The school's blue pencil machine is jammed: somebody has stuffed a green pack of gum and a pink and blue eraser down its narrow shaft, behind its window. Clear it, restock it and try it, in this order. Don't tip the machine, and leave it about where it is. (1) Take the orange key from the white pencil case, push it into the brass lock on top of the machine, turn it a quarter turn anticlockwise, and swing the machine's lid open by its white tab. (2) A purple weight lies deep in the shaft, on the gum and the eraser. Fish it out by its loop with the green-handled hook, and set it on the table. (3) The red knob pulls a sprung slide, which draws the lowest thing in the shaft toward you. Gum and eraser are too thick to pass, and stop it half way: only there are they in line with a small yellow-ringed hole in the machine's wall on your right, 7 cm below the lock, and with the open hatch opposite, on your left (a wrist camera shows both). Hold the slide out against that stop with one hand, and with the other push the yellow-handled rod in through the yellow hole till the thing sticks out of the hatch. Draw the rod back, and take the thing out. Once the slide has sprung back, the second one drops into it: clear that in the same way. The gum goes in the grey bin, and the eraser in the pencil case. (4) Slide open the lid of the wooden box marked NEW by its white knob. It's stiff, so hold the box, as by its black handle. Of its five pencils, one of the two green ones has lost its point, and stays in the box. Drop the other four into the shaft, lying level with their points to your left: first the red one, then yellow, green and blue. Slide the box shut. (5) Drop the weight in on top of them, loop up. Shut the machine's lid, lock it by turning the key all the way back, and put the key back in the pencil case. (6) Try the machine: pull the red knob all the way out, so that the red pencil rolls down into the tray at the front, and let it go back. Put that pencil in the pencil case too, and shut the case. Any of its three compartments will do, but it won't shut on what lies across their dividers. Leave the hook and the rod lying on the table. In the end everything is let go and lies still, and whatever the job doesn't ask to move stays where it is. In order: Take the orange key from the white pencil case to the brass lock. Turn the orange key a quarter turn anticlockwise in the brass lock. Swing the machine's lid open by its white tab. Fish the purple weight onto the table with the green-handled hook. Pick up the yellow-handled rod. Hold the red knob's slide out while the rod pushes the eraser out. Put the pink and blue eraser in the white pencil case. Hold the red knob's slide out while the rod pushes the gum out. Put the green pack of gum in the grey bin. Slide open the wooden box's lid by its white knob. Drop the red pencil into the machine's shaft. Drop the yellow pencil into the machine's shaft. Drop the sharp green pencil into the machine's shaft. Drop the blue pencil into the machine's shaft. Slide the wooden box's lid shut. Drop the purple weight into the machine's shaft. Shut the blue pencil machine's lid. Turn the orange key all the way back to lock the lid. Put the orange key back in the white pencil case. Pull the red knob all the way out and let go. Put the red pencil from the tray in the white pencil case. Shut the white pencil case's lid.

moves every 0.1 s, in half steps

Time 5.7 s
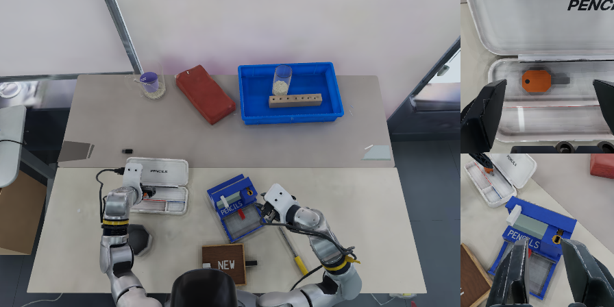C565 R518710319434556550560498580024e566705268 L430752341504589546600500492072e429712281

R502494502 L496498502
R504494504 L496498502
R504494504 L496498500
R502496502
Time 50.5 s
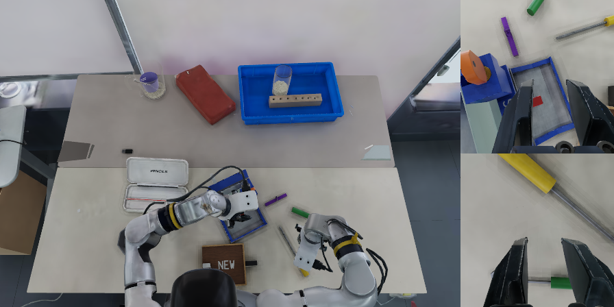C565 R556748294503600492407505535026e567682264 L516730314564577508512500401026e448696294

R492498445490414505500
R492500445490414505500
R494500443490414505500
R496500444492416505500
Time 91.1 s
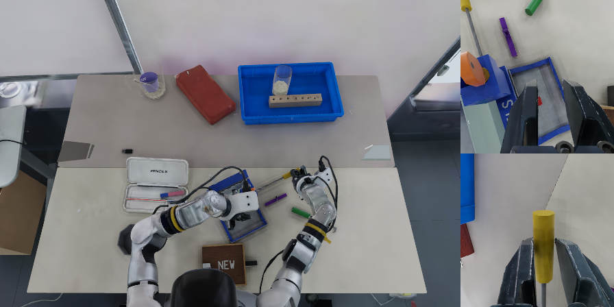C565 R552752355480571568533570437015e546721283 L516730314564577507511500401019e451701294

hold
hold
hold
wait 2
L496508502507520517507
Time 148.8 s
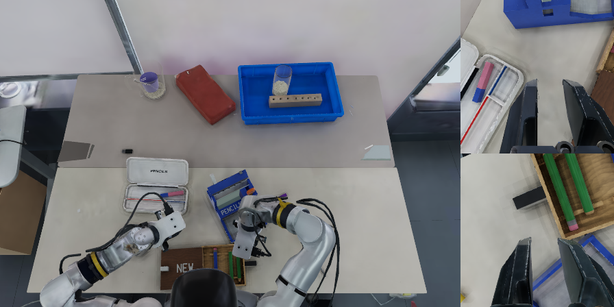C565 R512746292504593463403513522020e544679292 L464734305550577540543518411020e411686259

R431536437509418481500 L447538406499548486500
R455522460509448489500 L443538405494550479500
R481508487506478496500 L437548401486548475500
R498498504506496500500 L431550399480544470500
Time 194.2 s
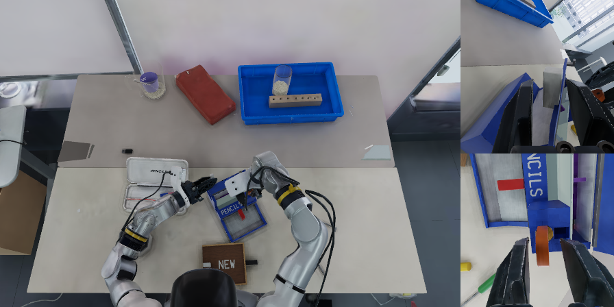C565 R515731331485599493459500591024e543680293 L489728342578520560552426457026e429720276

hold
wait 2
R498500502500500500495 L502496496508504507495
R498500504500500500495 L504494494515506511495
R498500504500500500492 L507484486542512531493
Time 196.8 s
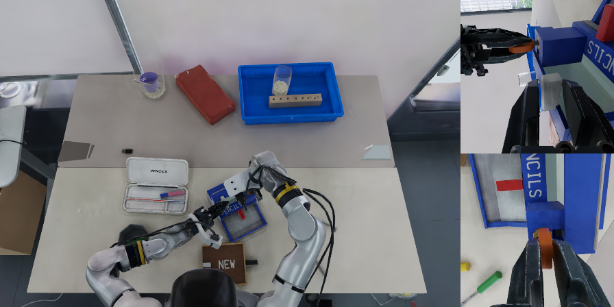C565 R515732331486599493458500591008e541678293 L499733323579521558479598493018e423711276

Re496490500 L496508504508500507500
Re496490500 L496506504
L496506504
L496506502
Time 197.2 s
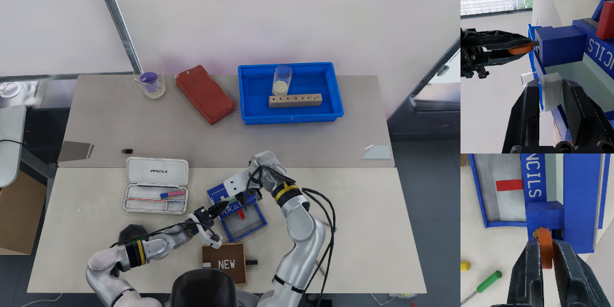C565 R515731331486599493458500591008e540677293 L499733323579521558478597495018e423711276

L496506502
L496506502
L496506502
L496506502
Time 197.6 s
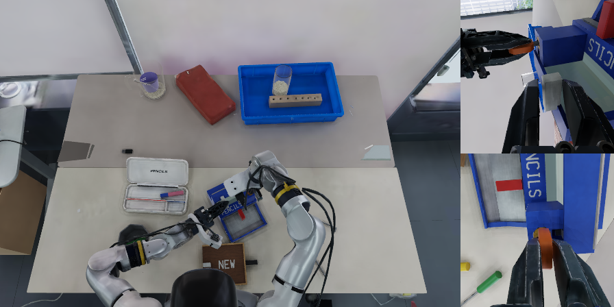C565 R515731331486599493458500591008e540677293 L499733323579520558478597496018e423711276

L496506502
L496506502
L496504502
L498502502
R498500500497516510500
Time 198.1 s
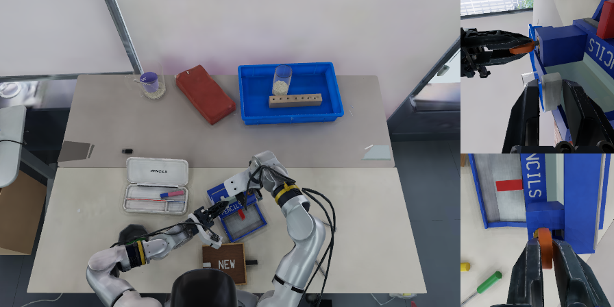C565 R515732331485599493459500591008e541677293 L499733323579520558478598496018e423711276

R498502500493530519500
R496502500492540527500
R494502500492542531500
R494500500494542532500
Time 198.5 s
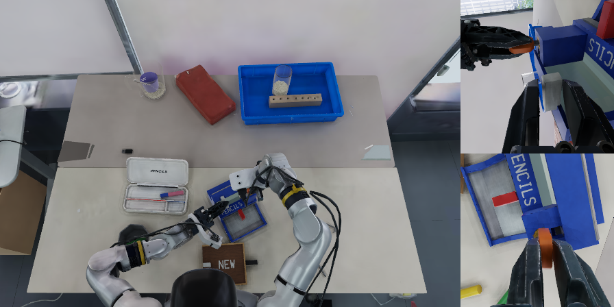C565 R515732331469595494480500598008e545678291 L499733323579520558478598496018e423711276

R492500499496542532500
R492500501498542532500
R492500501500542532500
R492500501504542532500
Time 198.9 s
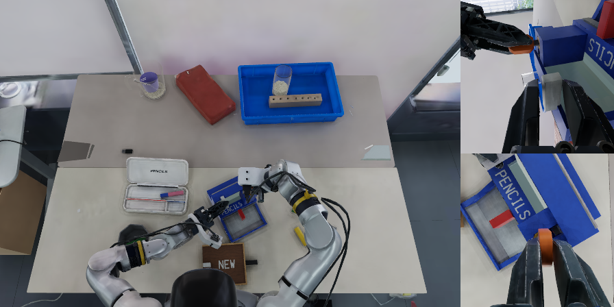C565 R515731331452588503506500600008e550679288 L499733323579520558478597496018e423711276

R492500503506542531500
R492500503506542531500
R492498503508542531500
R492498503510542529500
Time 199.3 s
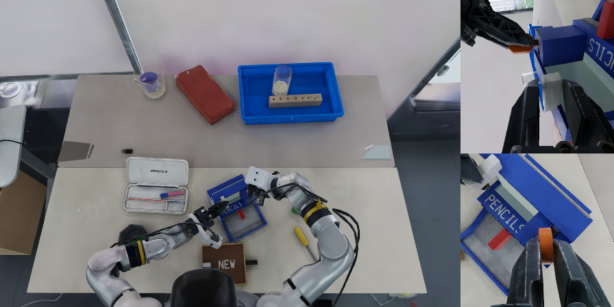C565 R514731331440578519531500595008e557680282 L499733323579520558478597496018e423711276

R492498505512542527500
R492498505514542527500
R492498505516540527500
R494498506518542525500
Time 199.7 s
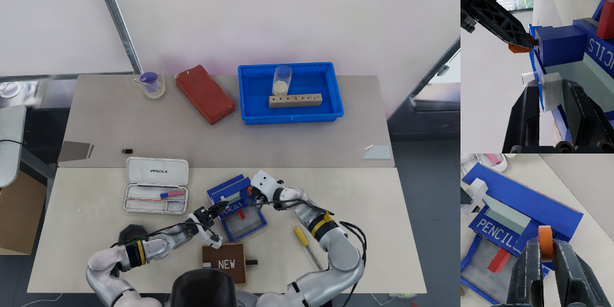C565 R514731332436566540554500584008e562682276 L499733323579520558478597496018e423711276

R494498506520542524500
R494496506520542522500
R496496506521542520500
R496498504513542511500
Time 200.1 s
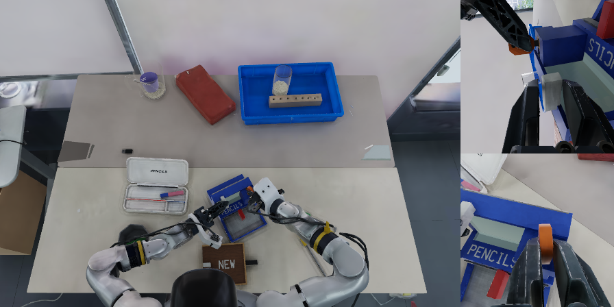C565 R514731333442553562573499569008e564684273 L499733323579520558478597496018e423711276

R498498504506544506500
R500498502502544502500
R500498500502544502500
R500498500502542502500e497520512
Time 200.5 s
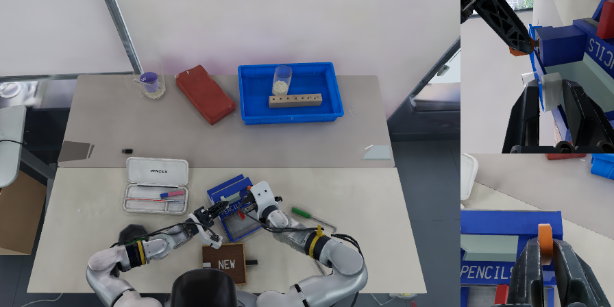C565 R514731333460551576588499547008e564685274 L499733323579520558478597496018e423711276

R500498500500542502500e495524518
R500496500500542502500
R500498500500542500500
R502498500502528502500
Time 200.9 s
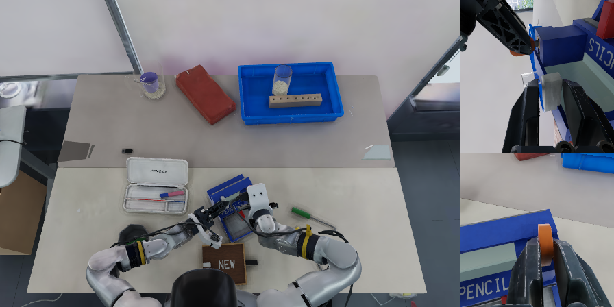C565 R514731334479551584597499525008e562688277 L499733323579520558478597496018e423711276

R500500500500500500500
R500500500500500500506
hold
R502498498
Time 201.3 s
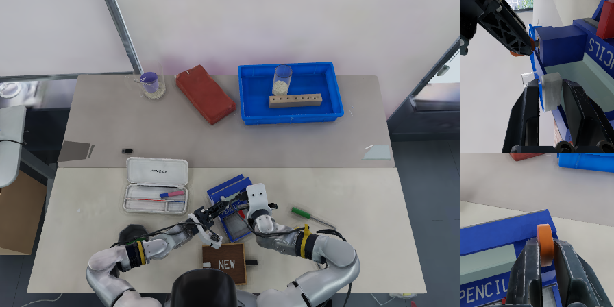C565 R514731334481551584597499523009e562688278 L499733323579520558478597496018e423711276

R500498496
R500496494
R500496494
R498496494500478500516 L500498500492498495520
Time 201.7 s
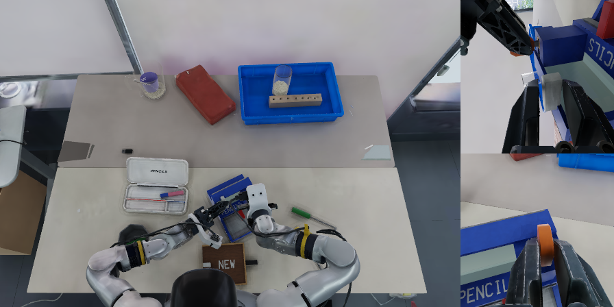C565 R515731334480551584597499524011e562688278 L499734323579521558478597495022e422711275

R496496494500456500516 L500494500487496489520
R492498493502460500510 L479484486489496489511
R490500493502478500500 L464470469499500490500
R496490478502490500500 L463464461487500485500
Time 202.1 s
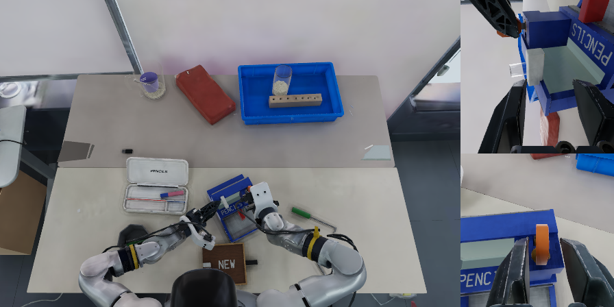C565 R515730333467551579592499539024e565686273 L491735321575526561478596485037e419709272

R509480465 L483456461474500474500
R510470451 L504452476455496462500
R504466446500494502500 L515454489441490457500
R518466451502496502500 L522456498431488455500
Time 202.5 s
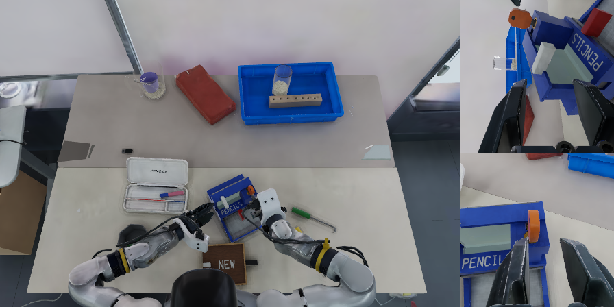C565 R520725327468551580592498538024e567682265 L489731318576531557496590457037e416706269

R529466458502500502500 L520454502429484455500
R556488496506506502500 L518454503429484455500
R576508532510512505500 L518456503429484455500
R596524557514518503500 L518454505431482455500e511510515
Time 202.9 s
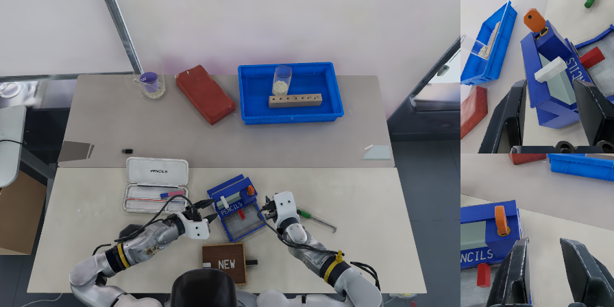C565 R531724328472547584595500531024e568680257 L491727318578537550521560423037e417706270

R607522566516522501500 L513456511429480455500e515512517
R607520566516522501500 L513458509429480457500
R611520567516522501500 L509460513429480459500
R613520565516524503500 L534474523444484466500
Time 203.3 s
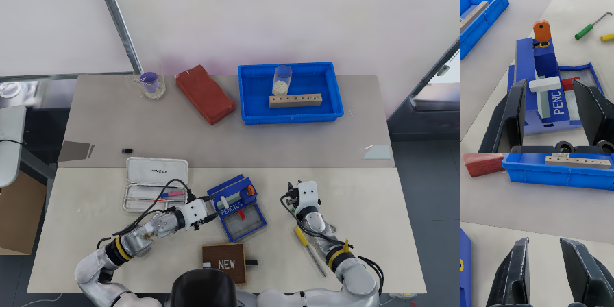C565 R549729340483540590598499519024e568684263 L494722319581539543540515410037e420707274

R617520565516526503500 L558492534460488473500
R579508542512518503500 L577512544479492484500
R547496518508510501500 L578528552492492495500
R514494501 L549518538502494500500
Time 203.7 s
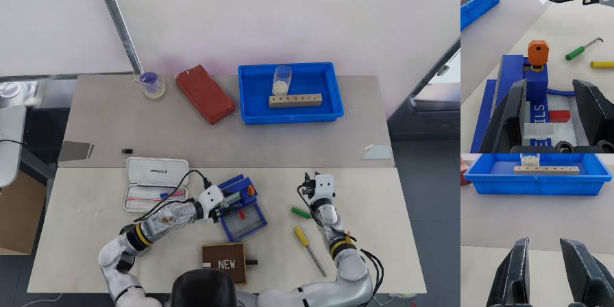C565 R561730347491535593599499510024e567688268 L507725324584538538542497410037e430712282

R504500498 L520504524506494500500
R502502496 L501490514508494499500
R500502496 L503484510508496499500
L503484508506498498500
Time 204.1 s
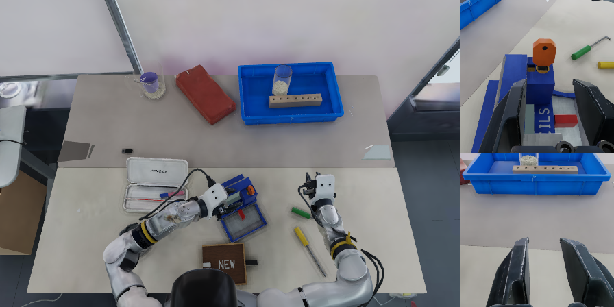C565 R562731346491535593600499510024e567688268 L508727326583539540544498410037e432712283

L504486506506498498500
L504488504
L504490502
L504492500
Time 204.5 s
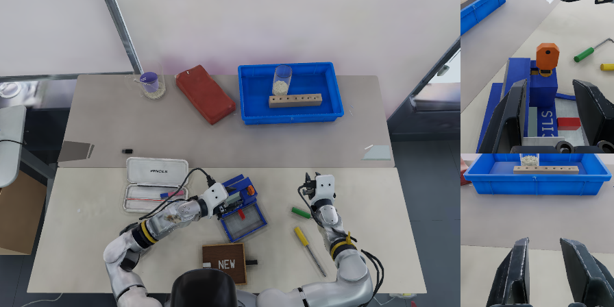C565 R561731346491535593599499510024e567688268 L508726327583538541545499411037e432712283

L504494500
L502496500
hold
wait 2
L516506507
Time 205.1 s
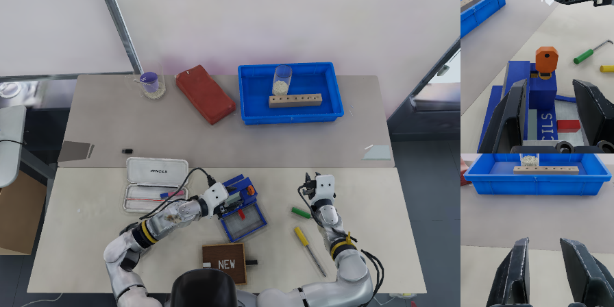C565 R561731346491534593599499510024e567688268 L508725327583537541545500411037e433712284

L527510514
L531516518
L513516515
L511514511
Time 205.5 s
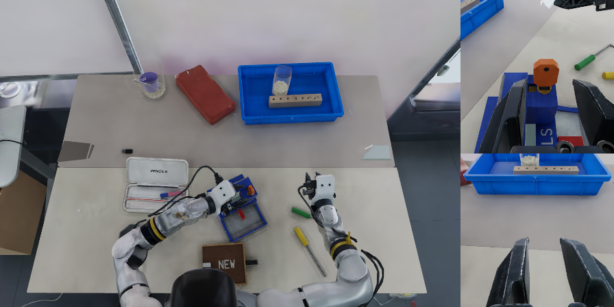C565 R561731346491534593599499510024e567688268 L513726329583537542545500411037e437713286

L511514511
L513514511
L511512509
L512510507
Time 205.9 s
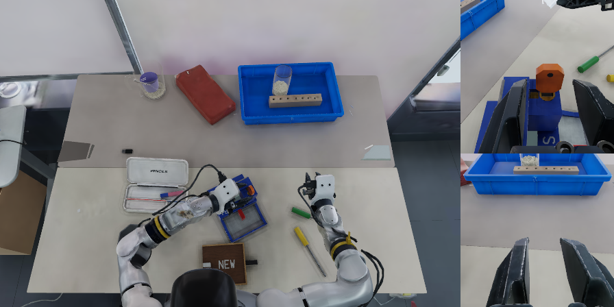C565 R561731346491534593599499510024e567688268 L515727331583537542545500411037e439713287

L514510507
L514512507
L508510505
L502508502
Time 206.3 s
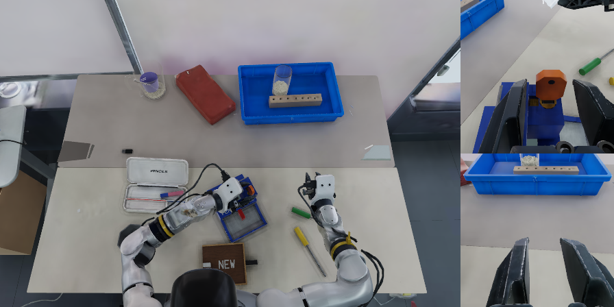C565 R561731346491534593599499510024e567688268 L517728332583537542545500411037e441713287

L500506500
L500504500
L500504500
hold
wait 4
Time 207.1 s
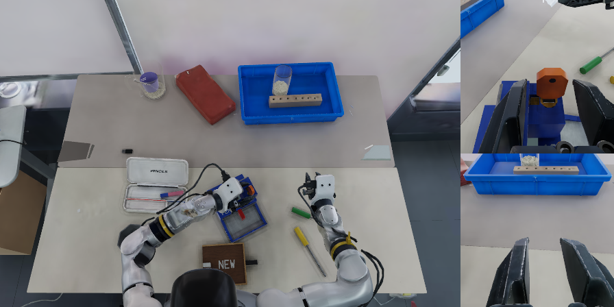C565 R561731346491534593599499510024e567688268 L517729332583537542545500411037e441713287

L500502500500502498463
L500502500500502498463
L500500500500500498478
L500500500500498500478
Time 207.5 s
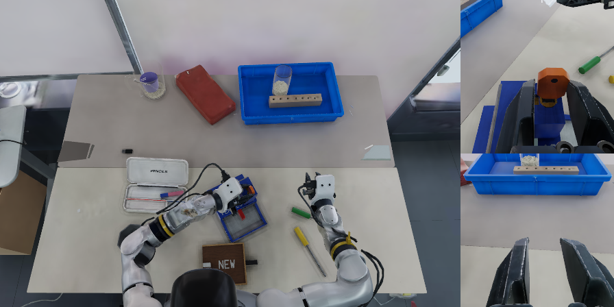C565 R561731346491534593599499510024e567688268 L517729332583537541544500410024e441713288

L500488500500500500478
L500476500
L496462498
L494454498
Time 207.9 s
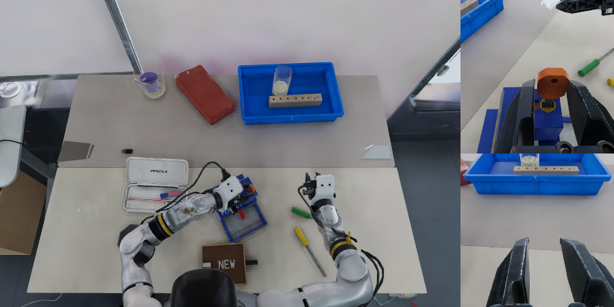C565 R561731346491534593599499510024e567688268 L517725332583537541544501410024e440711288

L467452491500498500490
L443452488500496500490
L404472491506494504490
L388492494512494507490
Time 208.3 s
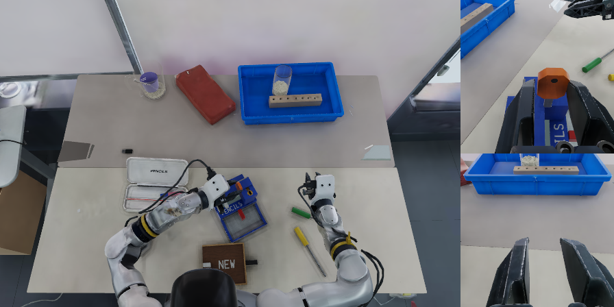C565 R561731346491534593599499510024e567688268 L505720331580538546548504412024e432708285

L376510501515496511490
L379508503521498516490
L381516507520502522490
L377528511518504527490
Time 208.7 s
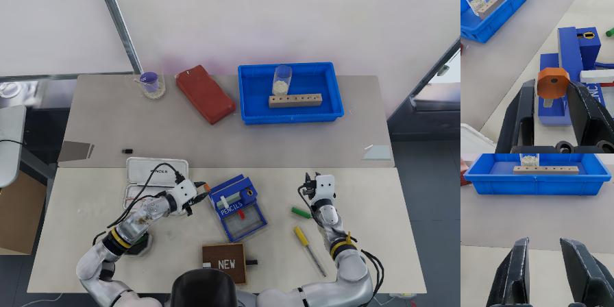C565 R561731346491534593599499510024e567688268 L483724332575543550548517414024e419705274

L378540517514506533490
L376550523509506539490
L378560523503508546490
L372566522498508550490
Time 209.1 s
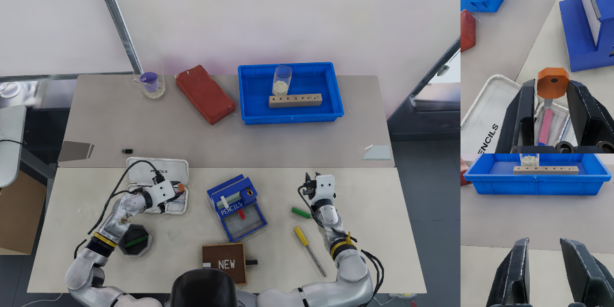C565 R561731346491534593599499510024e567688268 L463732335567556548537530412024e416703270

L368570522490508555490e507500513
L366568520484508557490
L364570520474508558490
L360570517469506560490
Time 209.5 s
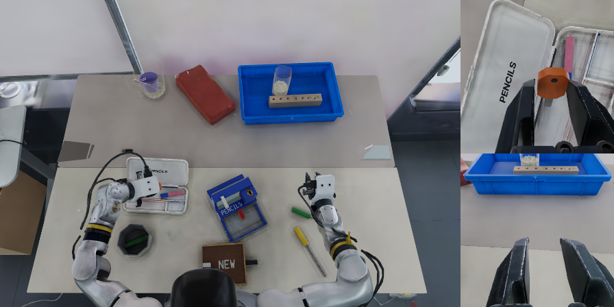C565 R561731346491534593599499510024e567688268 L443742339549579537520532407024e419702275

L403552505475502540490
L436534491484496523490
L469512490493496508490
L486504495
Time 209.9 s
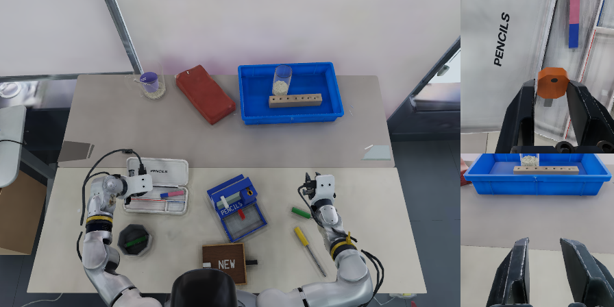C565 R561731346491534593599499510024e567688268 L434747340538587530515526405024e423702280

L488502497
L492502497
L492500497
L496498500
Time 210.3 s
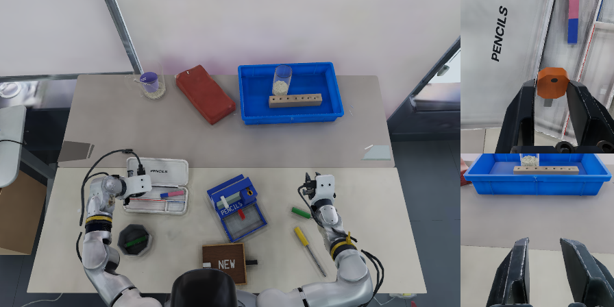C565 R561731346491534593599499510024e567688268 L433748339537588530516526405024e423702280

hold
hold
hold
L498512502498498500490
L498522502496496500490
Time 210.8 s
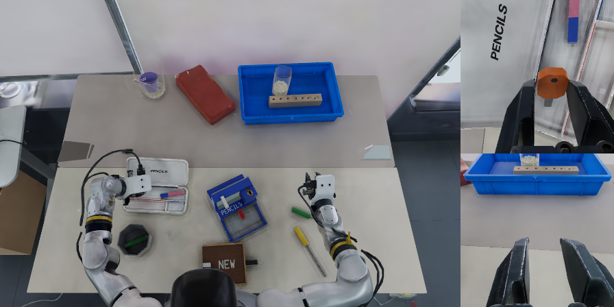C565 R561731346491534593599499510024e567688268 L433749339537588529517525405023e424702281

L496526504
L496518502
L500516502
L500516502498500500490
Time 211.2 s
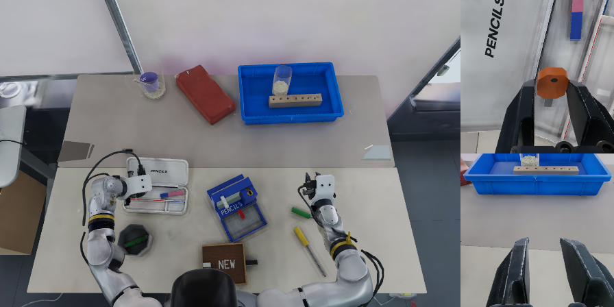C565 R561731346491534593599499510024e567688268 L432752340537588529518524405023e426703282

L500518500
L500518498
L500518498
L502516498
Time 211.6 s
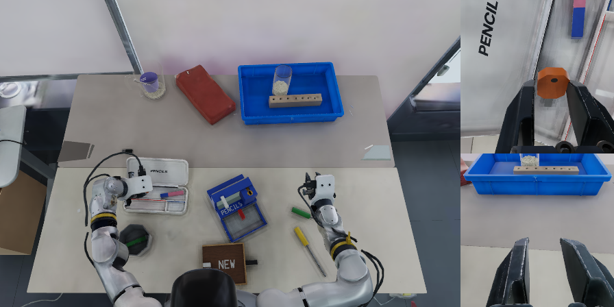C565 R561731346491534593599499510024e567688268 L432754340537588529519523405023e428704284

L502512498
L500506498
L502506498
L502506498
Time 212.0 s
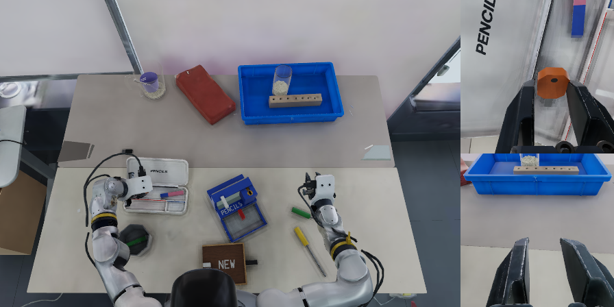C565 R561731346491534593599499510024e567688268 L432755340537588529519523405023e428705284

L502506498
L502504498
hold
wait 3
L500500500500500500514
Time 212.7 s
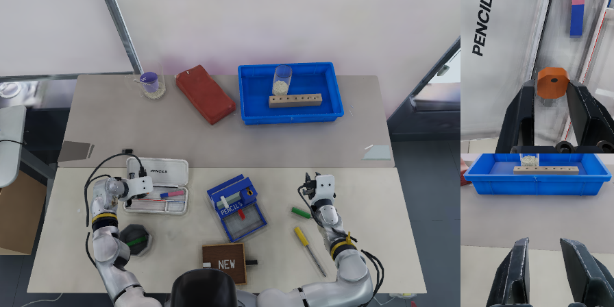C565 R561731346491534593599499510024e567688268 L432755340537588528518523404024e428705284

L500500500500500500509
L500500500500500500507
hold
hold
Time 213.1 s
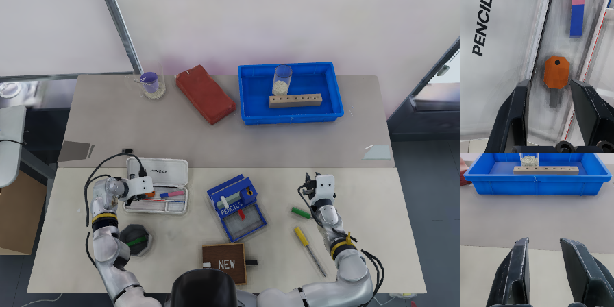C565 R561731346491534593599499510024e567688268 L432755340537588528518523404032e428704284

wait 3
L500468500
L502436498
L533424482502512506500
L571428469501526510500
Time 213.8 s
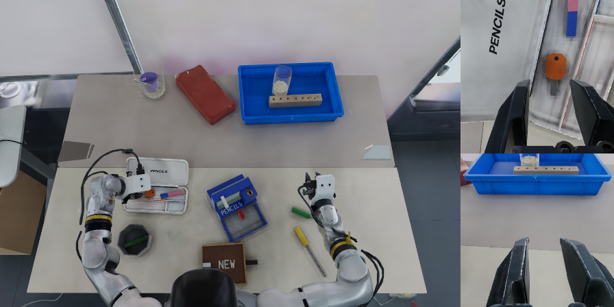C565 R561731346491534593599499510024e567688268 L433746338534590527514524404032e423701280

L602448452501538516500
L621466441500546520500
L621470435502548522500
L615470437504548524500
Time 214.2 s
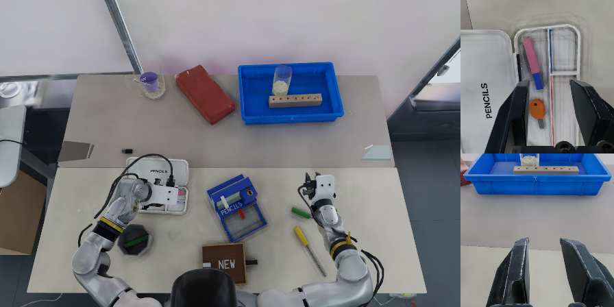C565 R561731346491534593599499510024e567688268 L454740328530594518484523404032e421696279

L613472436502546526500
L613474438502546526500
L611474438502546524500
L607476438502544524500
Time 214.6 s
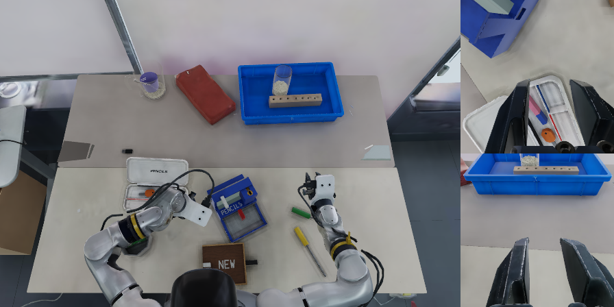C565 R561731346491534593599499510024e567688268 L474735316520597511452519414032e429692286

L609476440502544524500
L607476444504544526500e605446542
L610492472502548526500e624450531
L609512496498548530500
